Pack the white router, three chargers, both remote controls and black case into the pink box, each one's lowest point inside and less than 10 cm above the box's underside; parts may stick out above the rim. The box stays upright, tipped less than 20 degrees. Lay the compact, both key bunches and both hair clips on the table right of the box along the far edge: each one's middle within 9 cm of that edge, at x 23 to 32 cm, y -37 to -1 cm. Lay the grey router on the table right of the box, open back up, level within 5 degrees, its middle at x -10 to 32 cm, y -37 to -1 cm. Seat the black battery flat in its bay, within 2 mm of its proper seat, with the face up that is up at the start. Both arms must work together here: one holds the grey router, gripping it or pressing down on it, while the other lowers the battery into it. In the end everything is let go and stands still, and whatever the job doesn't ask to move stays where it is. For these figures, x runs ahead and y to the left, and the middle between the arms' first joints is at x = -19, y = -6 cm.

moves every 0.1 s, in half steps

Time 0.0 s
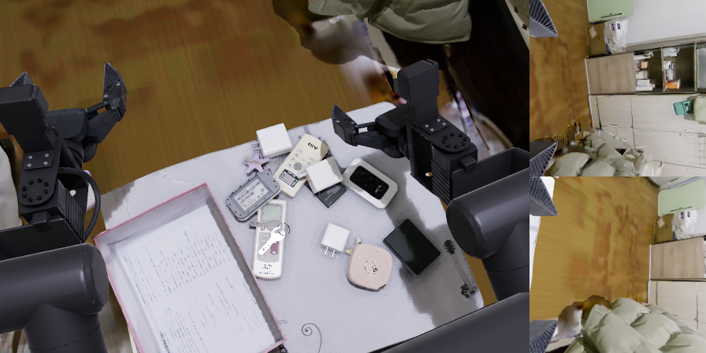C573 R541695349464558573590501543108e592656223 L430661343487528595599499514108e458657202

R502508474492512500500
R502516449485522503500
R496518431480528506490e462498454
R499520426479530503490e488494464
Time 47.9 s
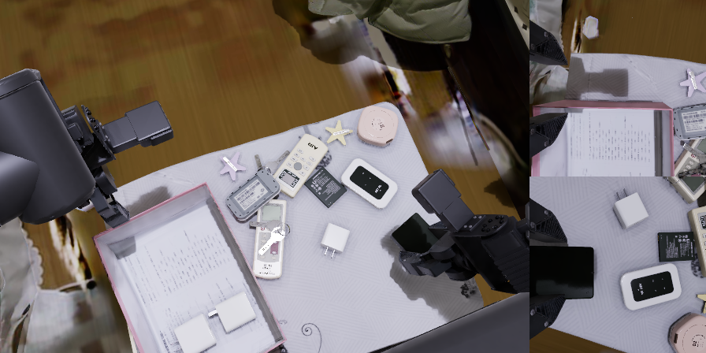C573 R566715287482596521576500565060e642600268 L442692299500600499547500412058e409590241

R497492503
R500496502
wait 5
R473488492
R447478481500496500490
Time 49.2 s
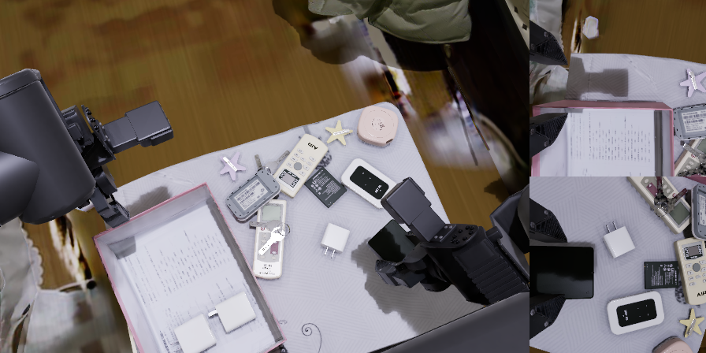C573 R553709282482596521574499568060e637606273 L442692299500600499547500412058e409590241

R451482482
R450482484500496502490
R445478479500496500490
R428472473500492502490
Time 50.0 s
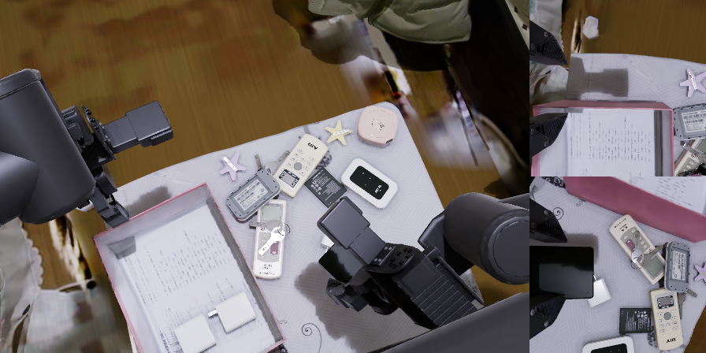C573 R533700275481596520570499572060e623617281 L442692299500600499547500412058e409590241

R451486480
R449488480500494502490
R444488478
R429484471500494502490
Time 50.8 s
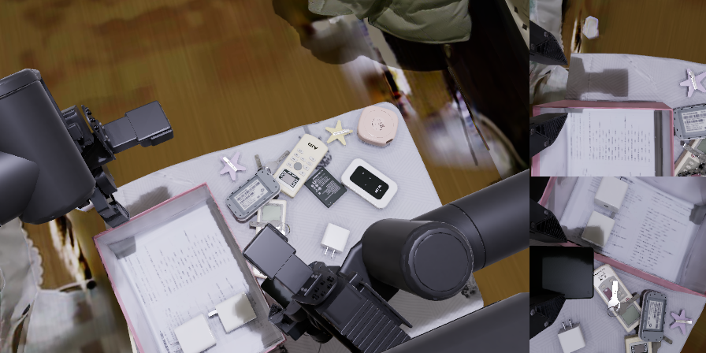C573 R510695266478596517564501577060e599628287 L442692299500600499547500412058e409590241

R453494482502494499490
R451498480500496500490
R442502476500496500490
R431502469500494500490e414494516
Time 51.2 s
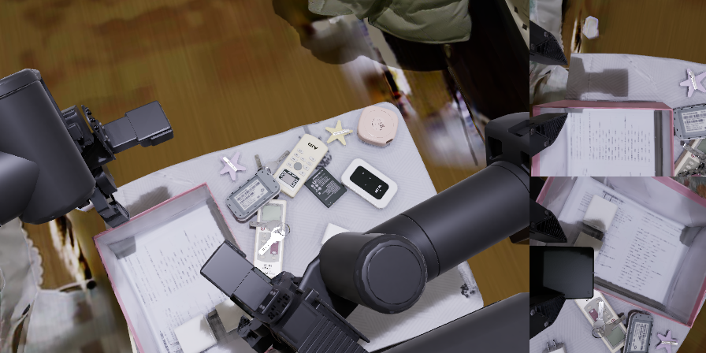C573 R498695261478596517562500578060e586630289 L442692299500600499547500412058e409590241

R454502479e435480523
R452502484502492500490
R441506480500492500490
R431506469500492500490
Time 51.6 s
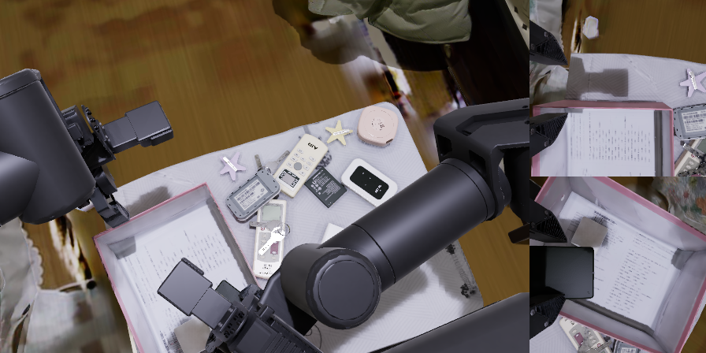C573 R487695257477596516559500581060e573628291 L442692299500600499547500412058e409590241

R453504481e439482504
R459520482500496498490e444482503
R454538487502494499490
R447546479500494500490
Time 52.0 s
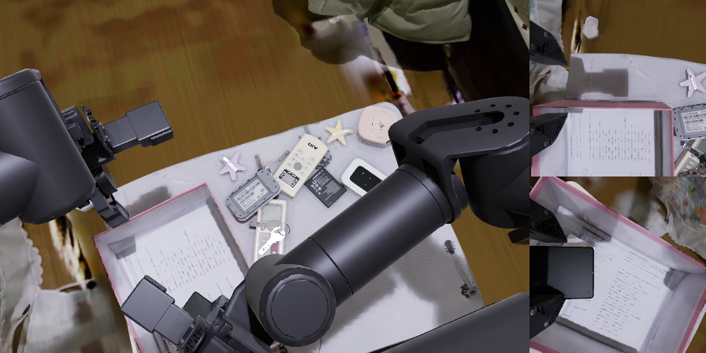C573 R477700253476596516556500583060e561627289 L442692299500600499547500412058e409590241

R469532484
R486542490500496498490
R489564493
R494568492500496498490
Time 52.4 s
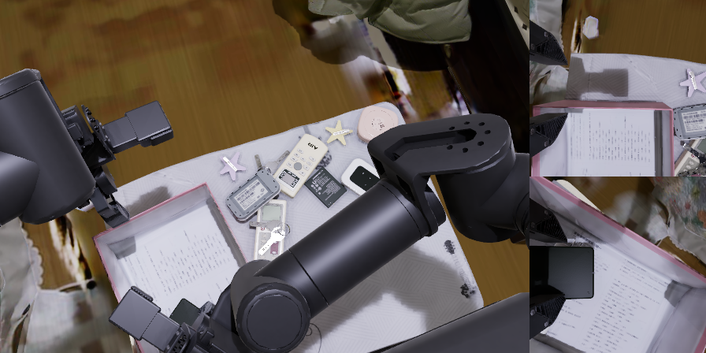C573 R473710252476596515554500584060e557629286 L442692299500600499547500412058e409590241

R500558492
R503550497
R503530497
R503512497499500498514e507516487
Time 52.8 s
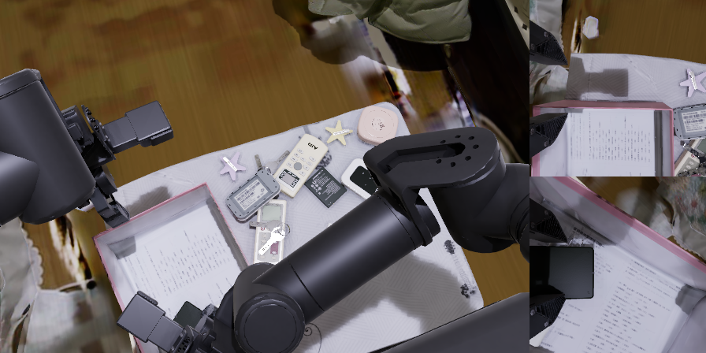C573 R473717251477596515553500585060e556631284 L442692299500600499547500412058e409590241

R499502496498498500513e509516488
R500502498498500500511
R502502499500502500505
R502488499
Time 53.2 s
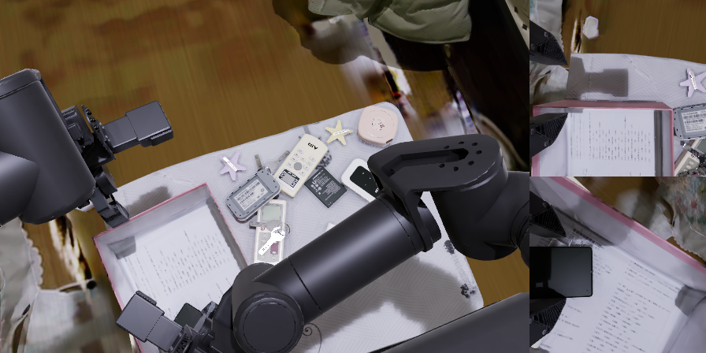C573 R473717251477596515554500584071e557633283 L442692299500600499547500412058e409590241

R505476495
R505458495
R504448499
R500464500
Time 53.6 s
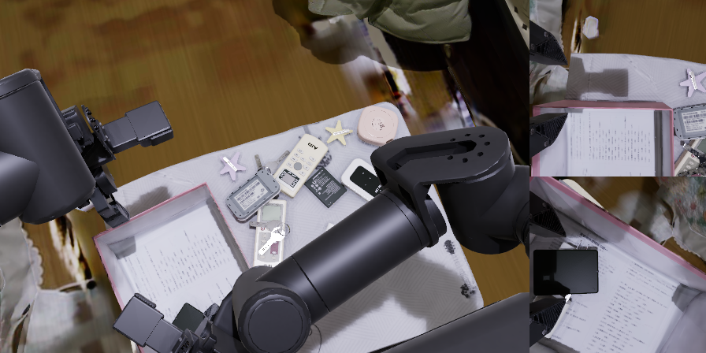C573 R474710250477596515553500585071e558632284 L442692299500600499547500412058e409590241

R498486501
hold
hold
R503468505
R507436506
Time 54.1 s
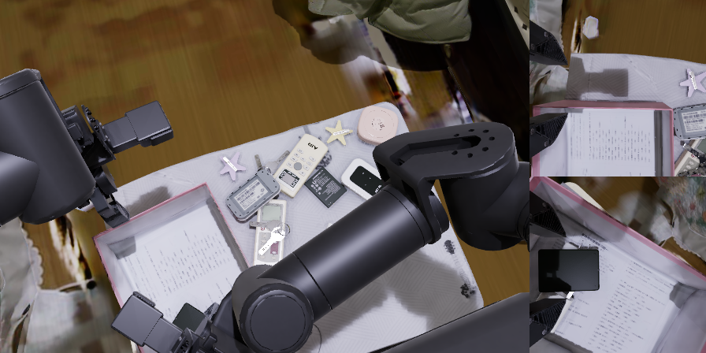C573 R475705250477596515554500584071e559630286 L442692299500600499547500412058e409590241

R519436523
R536454539
R548466549
R548478549e552460539
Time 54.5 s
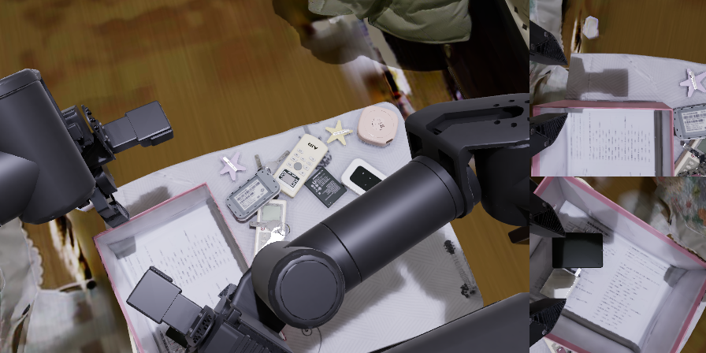C573 R482696257477596514553500585071e567626291 L442692299500600499547500412058e409590241

R552490549500502500500e555456538
R557496555
R535498533
R536498531502502500500
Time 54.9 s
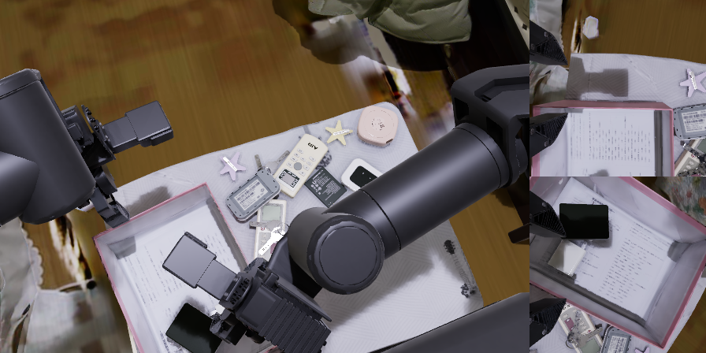C573 R491695265477596515554500584071e576620296 L442692299500600499547500412058e409590241

R546500538
R557502553e563460519
R535500533e535464517
R535500535502502500500
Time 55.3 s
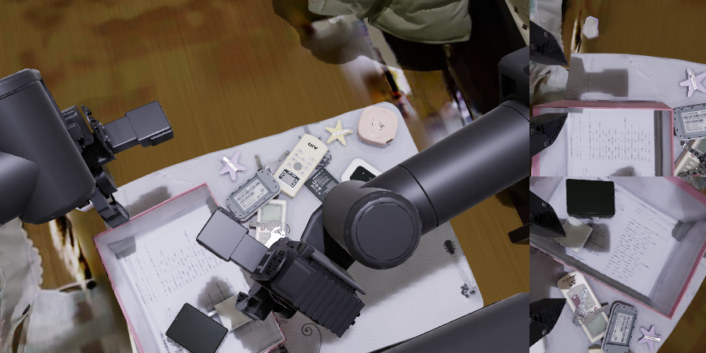C573 R500695273476596515555500584071e587614299 L442692299500600499547500412058e409590241

R546504538
R560508551500504498500
R536506531
R533510533
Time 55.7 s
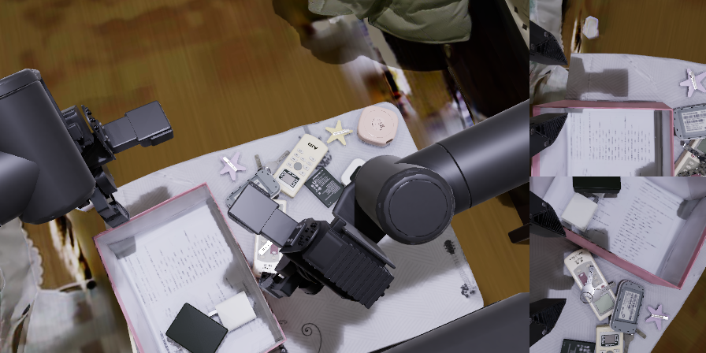C573 R508696280477596515556501583071e597610299 L442692299500600499547500412058e409590241

R544516539
R560520551
R538512532
R536518531502504499505
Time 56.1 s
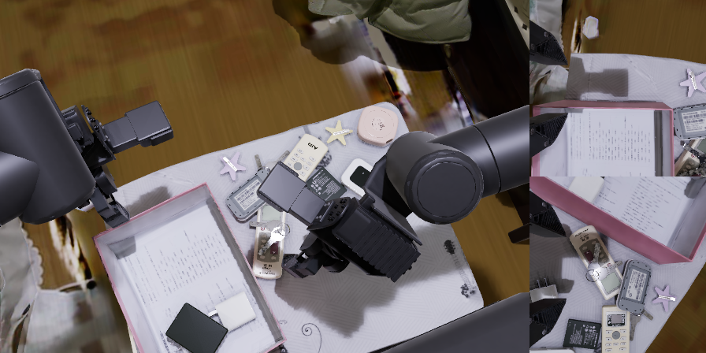C573 R516699287477596516557500582072e605607297 L442692299500600499547500412058e409590241

R543526537500502500506
R557534547500504498505
R536522529e530502485
R535522527e527504484
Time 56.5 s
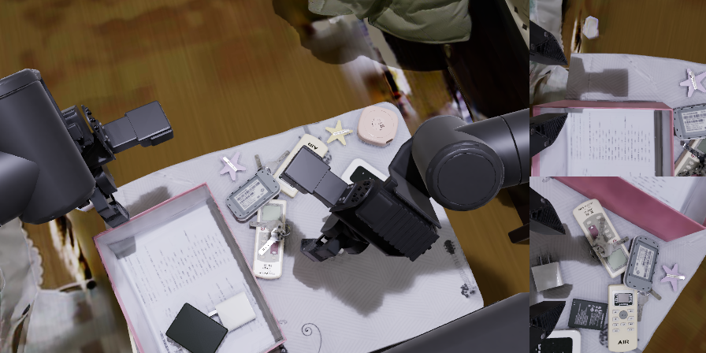C573 R524704294477596516558500582077e611606295 L442692299500600499547500412058e409590241

R539530534
R555538546
R535524527
R537526525499504498500
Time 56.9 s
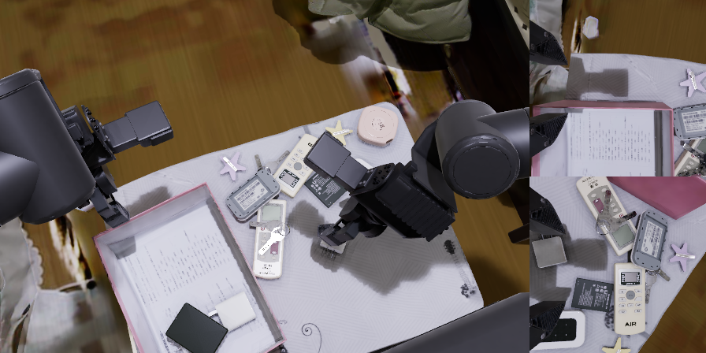C573 R531709301477596516558500581077e616605292 L442692299500600499547500412058e409590241

R542532533
R557540545
R538526523
R534524521
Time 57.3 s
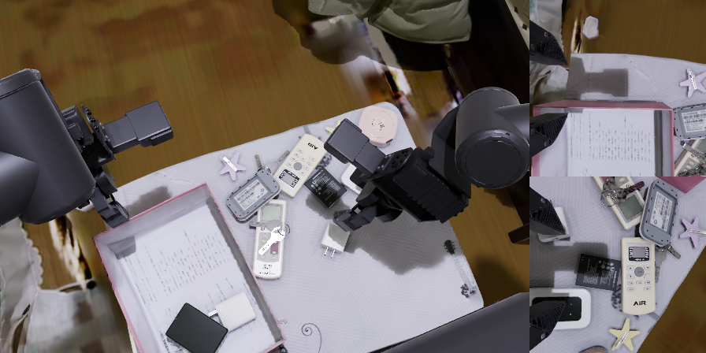C573 R539715307477596516559500581077e620604291 L442692299500600499547500412058e409590241

R533526524500502500500
R540528530
R532522520
R523516514
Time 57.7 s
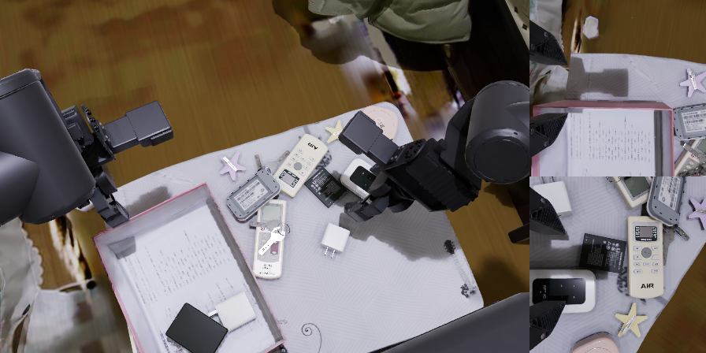C573 R544719312477596517560500580077e621604289 L442692299500600499547500412058e409590241

R520514511
R516514510e506510491
R516512510e506510491
R513510507
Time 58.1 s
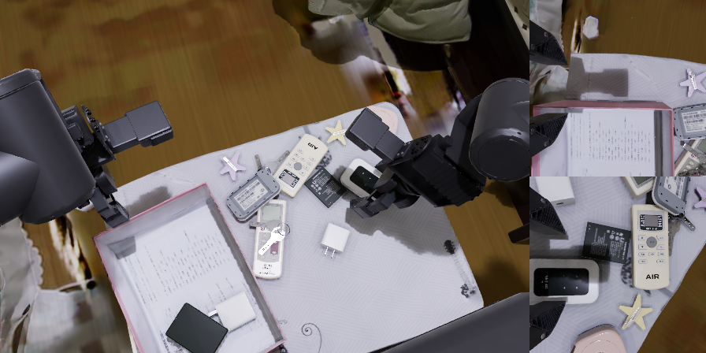C573 R547721314478596517560500580077e622605288 L442692299500600499547500412058e409590241

R512510509
R512510509
R512508509
R509506504
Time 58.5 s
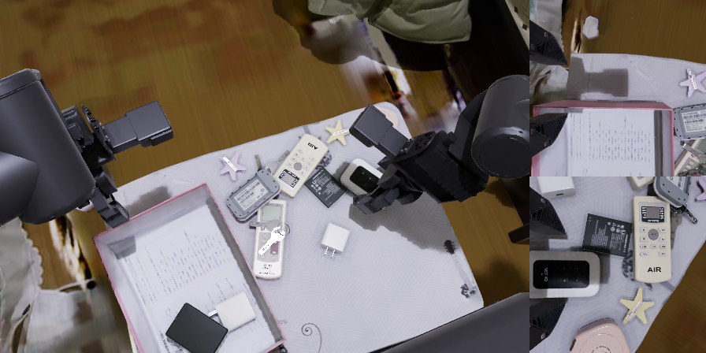C573 R549722316478596517560500580077e623605288 L442692299500600499547500412058e409590241

R506504499
R504504499
R504504499
R502504499
R502502499
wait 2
R500512500
R500522502
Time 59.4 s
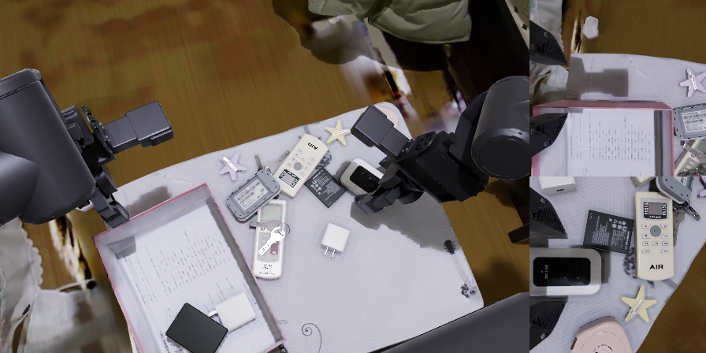C573 R549724317478596517560500580077e622606288 L442692299500600499547500412058e409590241

R498524501
R495520503
R495514503
R496510501
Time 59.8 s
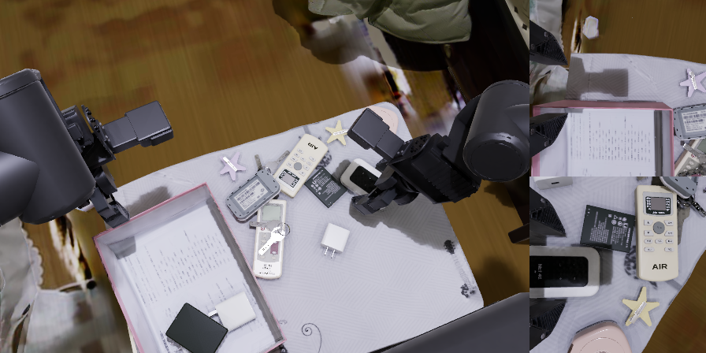C573 R549727317478596517560500580077e621608288 L442692299500600499547500412058e409590241

R498506500500502500486
R498502500500502500486
R498502500500500500468
R498500501500500500475
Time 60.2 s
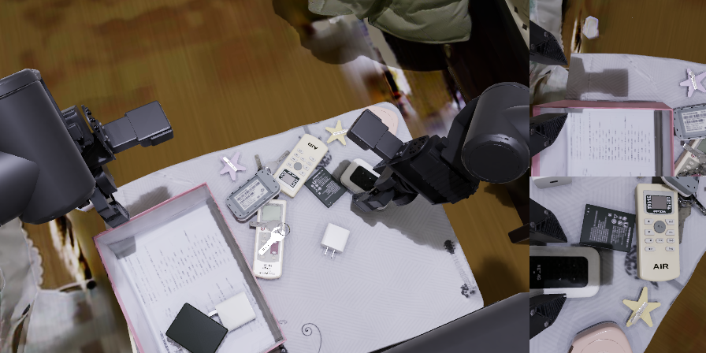C573 R549728317478596517560500580059e620608288 L442692299500600499547500412058e409590241

R498500500500500500483
R500500500500500500485
R500480500500500500485
R500458500500500500485
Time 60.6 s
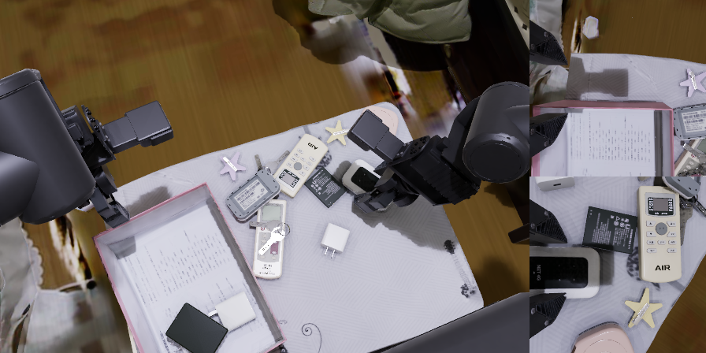C573 R549726316479596516560500580058e621607288 L442692299500600499547500412058e409590241

R497432505
R494420509
R494448509
R496478509
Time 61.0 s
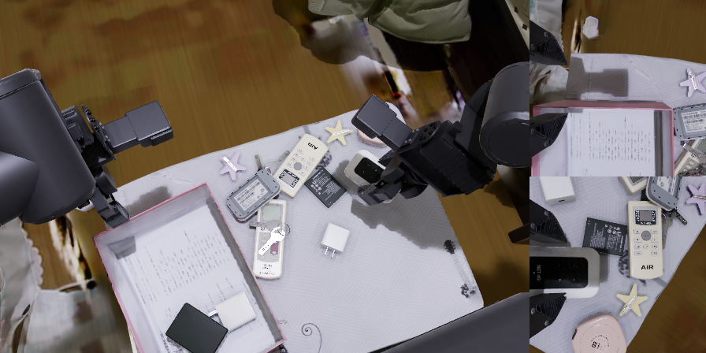C573 R549715317478596517560500580058e624602288 L442692299500600499547500412058e409590241

R499496504
R500496502
R500496502
R499496504
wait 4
R478490482
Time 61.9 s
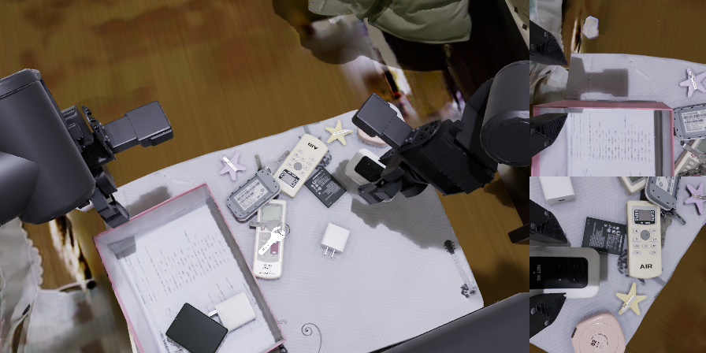C573 R548714317479596517561499579058e624602288 L442692299500600499547500412058e409590241

R457478463
R461484466498496501490
R464484469
R457478463
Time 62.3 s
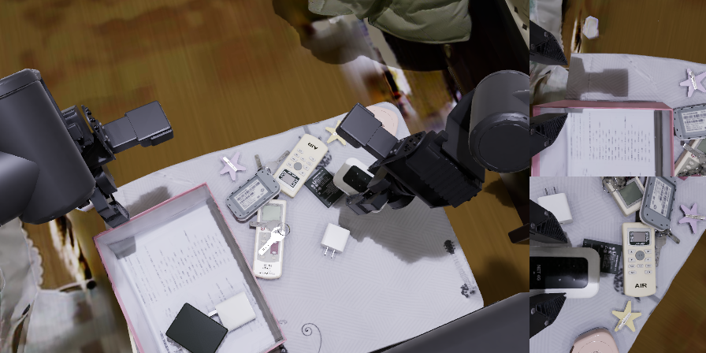C573 R541711310479596517560499580058e622603289 L442692299500600499547500412058e409590241

R442472451
R460482468
R463484466500496502490
R456478461
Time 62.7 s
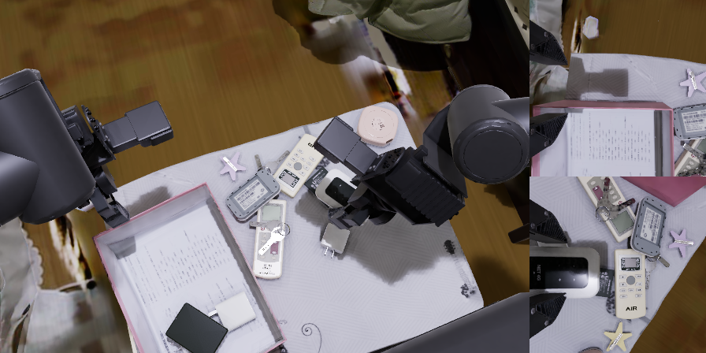C573 R535707305479596517560499580058e619604291 L442692299500600499547500412058e409590241

R442474449
R461482466e481520504
R461484466e479522503
R455480458498498500490
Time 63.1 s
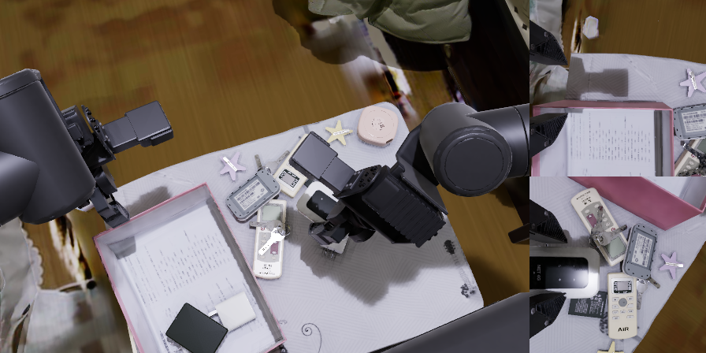C573 R525702297478596517559499581058e613608293 L442692299500600499547500412058e409590241

R441476445
R461484466
R461486464500496502490
R455486458
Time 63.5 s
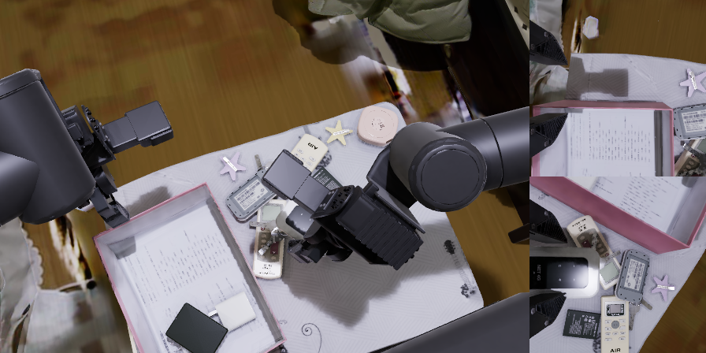C573 R516698289478596517558499582058e606611295 L442692299500600499547500412058e409590241

R441482445
R462490462
R460492462e463526499
R453494456500498500490
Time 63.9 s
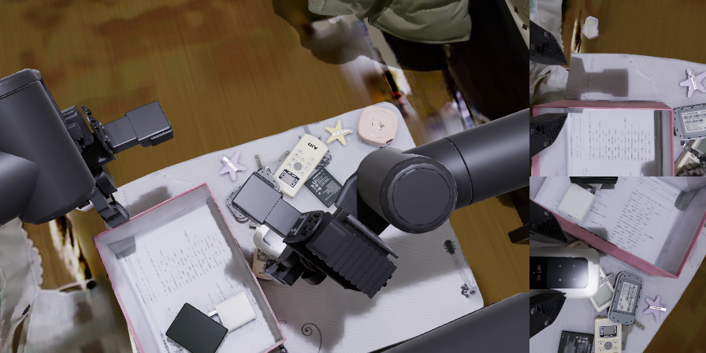C573 R509696283478596517558499582058e599614296 L442692299500600499547500412058e409590241

R440494442
R462496462
R464500462
R455502458498498500490
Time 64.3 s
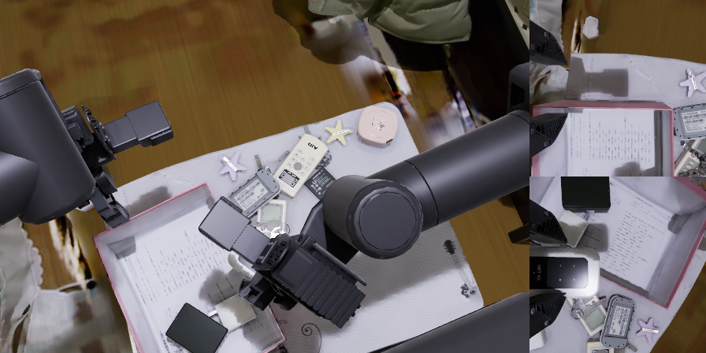C573 R498695274477596516557500583058e587619296 L442692299500600499547500412058e409590241

R444502443e428512499
R464502462e448498504
R465502465
R454504460502498499490
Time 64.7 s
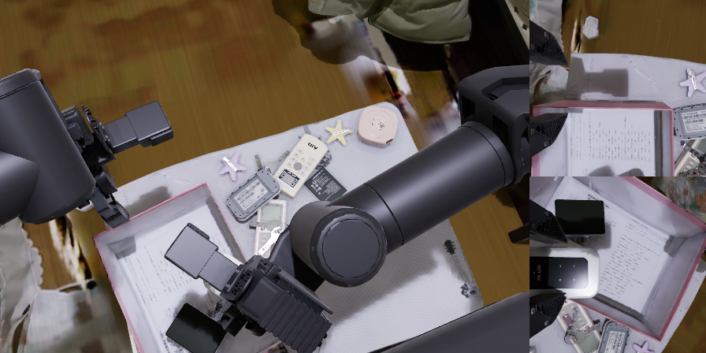C573 R489695266477596516556500583058e576621296 L442692299500600499547500412058e409590241

R444504443
R465504459
R468516463498498500490e452496495
R460528462e441498488
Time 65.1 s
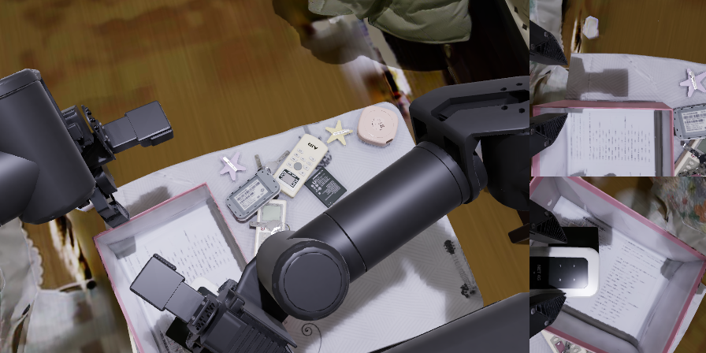C573 R480697258476596515555501583058e565623293 L442692299500600499547500412058e409590241

R452532453500496498490
R470522470
R482538479
R485560486
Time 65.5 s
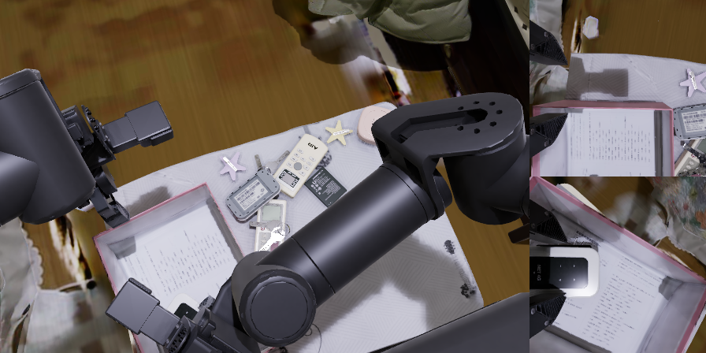C573 R474703253476596515554500584058e557625290 L442692299500600499547500412058e409590241

R490562481500498500490
R497552487
R501548494
R503532497
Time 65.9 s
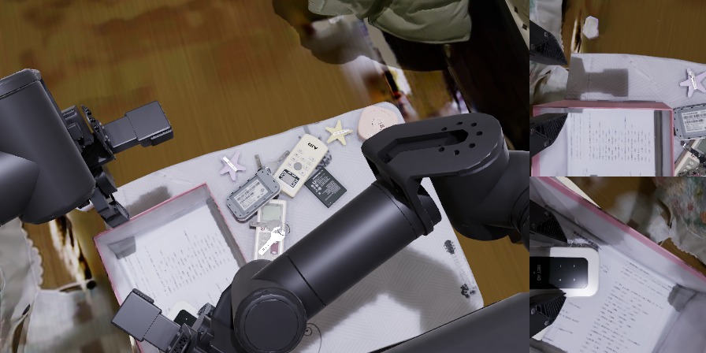C573 R473712252476596515553500585058e555628286 L442692299500600499547500412058e409590241

R503512497499500498515e507518487
R499502496498500500515e509518488
R501502496498502500513
R502502499500500500506
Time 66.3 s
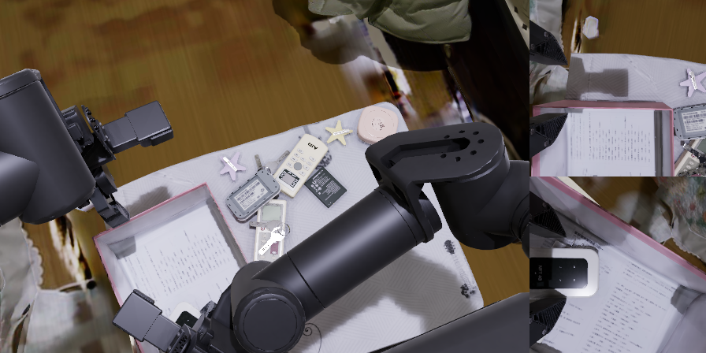C573 R473713251476596514553501585071e556630285 L442692299500600499547500412058e409590241

R502488499
R505474497
R505458495
R505448497
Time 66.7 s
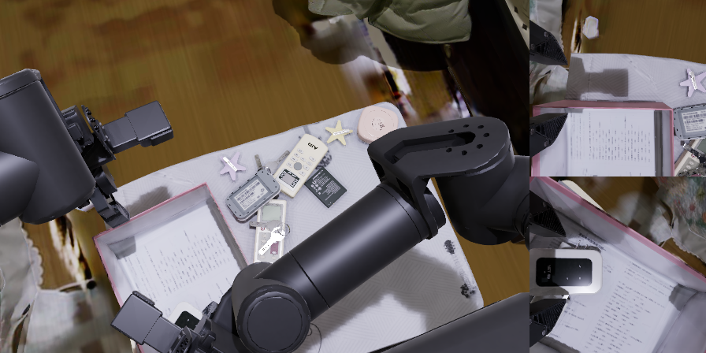C573 R474708251477596514553500585072e557629286 L442692299500600499547500412058e409590241

R500466498
R498488501
hold
hold
R510490527 L487500520
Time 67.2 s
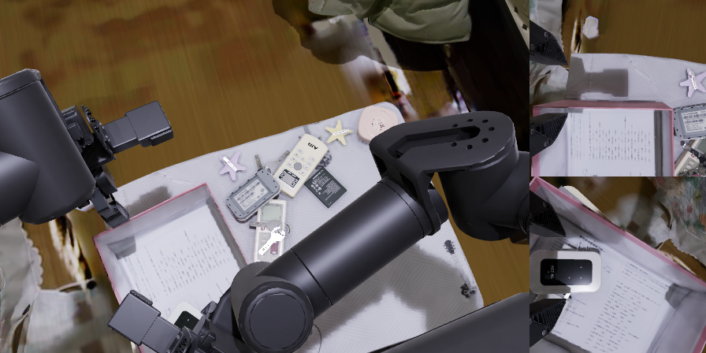C573 R474705251476596514553501585072e558628287 L442693300500600499547499412058e409590241

R518482554 L476500540
R514484555 L477498538
R513484550498490500500 L473498543
R517482549495478497500 L467500554
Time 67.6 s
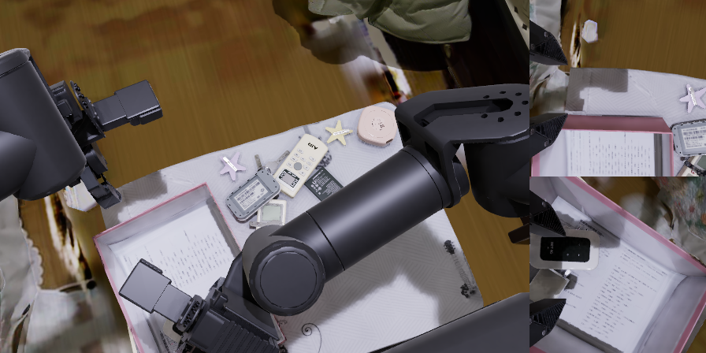C573 R478702260476597511548502588072e563622293 L437693308500600499546499411058e411589244

R514480563497480497500 L462498557
R513480565496478499500 L462498557
R517480568495474497500 L460500562
R514484563497478497500 L465500551
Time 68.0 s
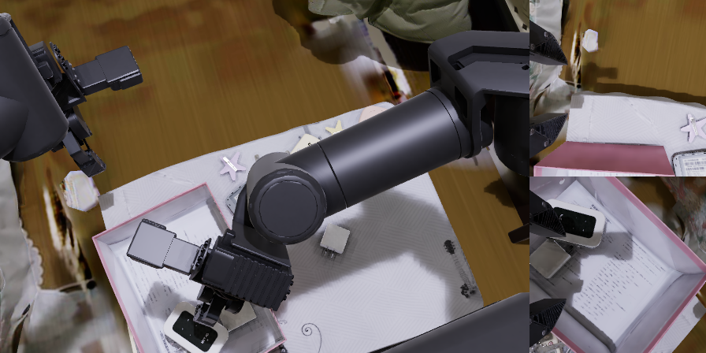C573 R481699271477597502531506595072e566612300 L430692320500600499547499411058e415589249

R513484565497476497500 L472500539
R521486567493470496500 L476502533
R514486563497480497500e506474510 L481502526e510512509
R514488563499480498500e504482507 L489502510e502510500
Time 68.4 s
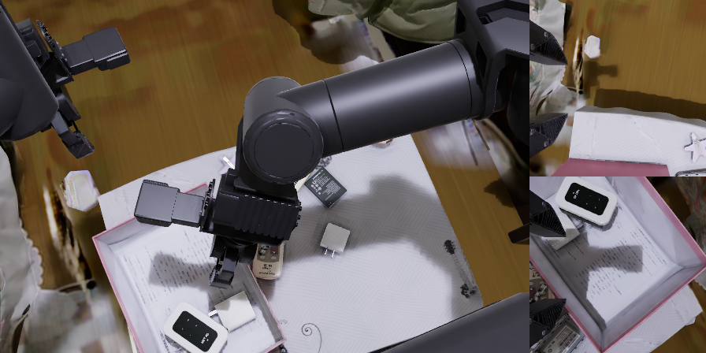C573 R485696282480598493513510599072e567604303 L426692326499600499547500412058e418590252

R517492558492472498500
R515492557495480497500
R515492559495480497500
R520496562493470496500
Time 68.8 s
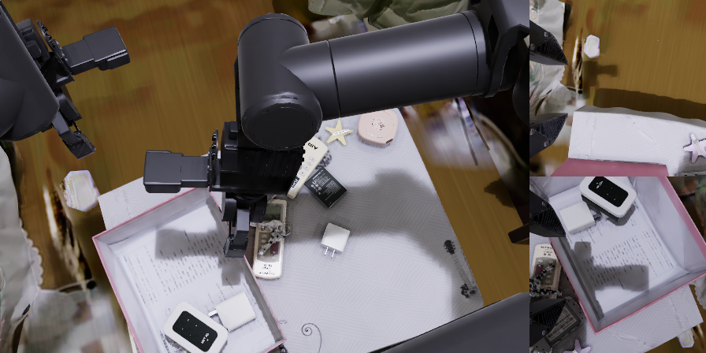C573 R488695292483597483495516599072e566599304 L426692326500600499547500412058e419591252

R517496556497478495500
R520504554497478495500
R520514560493470496500
R523512557497478495500
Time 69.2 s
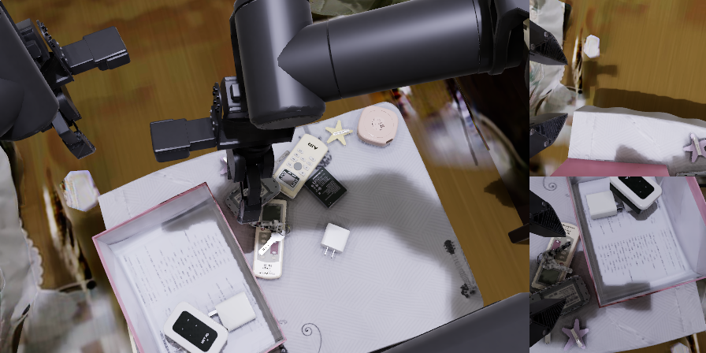C573 R491696303489597476477521595072e565592305 L426692326500600499547500412058e419591252

R521528548497478495500
R518544545493470496500
R522542538497478495500
R515544522497482495500e484536490
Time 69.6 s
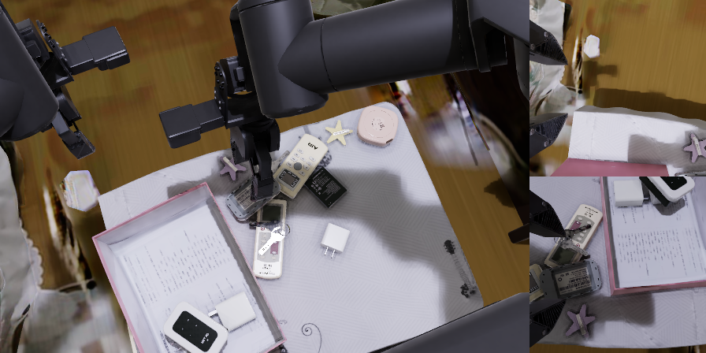C573 R494702312495596472461524589072e561592304 L426692326500600499547500412058e419591252

R506548508495478497500e480548487
R504550501493482496500
R504540501495486497500
R506532501497488497500
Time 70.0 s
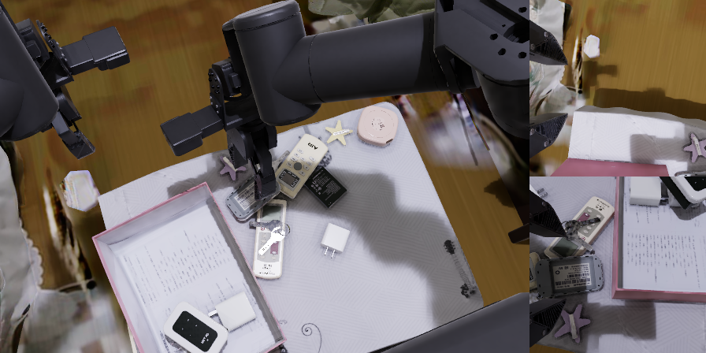C573 R494710313501595468451528582072e557600302 L426692326500600499547500412058e419591252

R506528499497490497500
R502524499499492498500e493532488
R502520499499492498500e497532489
R498518491496494499500
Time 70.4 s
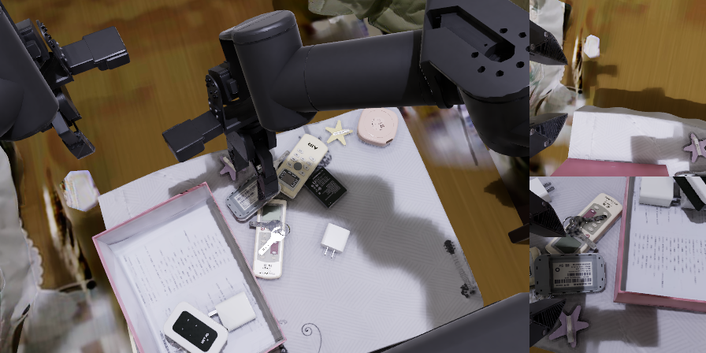C573 R495714313504594467446530579072e556604300 L426692326500600499547500412058e419591252

R499518496496494499500
R501518496498494500500
R504514499
R502508499
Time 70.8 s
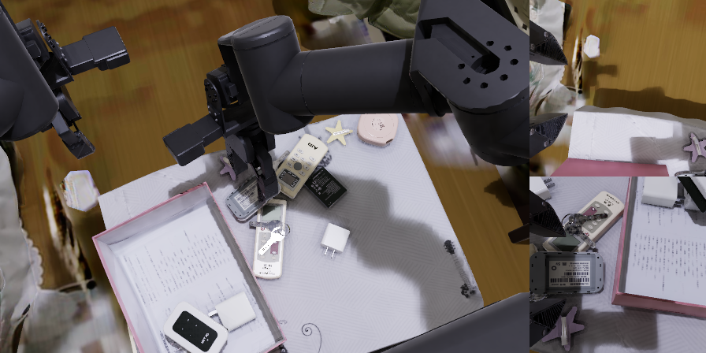C573 R495716313505594466444531577072e554607298 L426692326500600499547500412058e419591252

R500504500e503512497
R502504499e503512497
R499504494
R501502496
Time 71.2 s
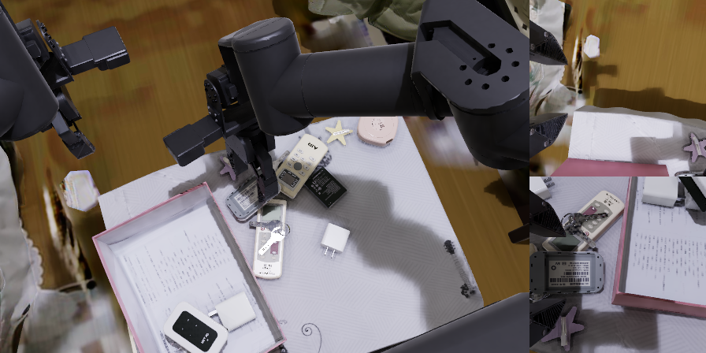C573 R495717313505594466444531577072e554608298 L426692326500600499547500412058e419591252

hold
hold
hold
hold
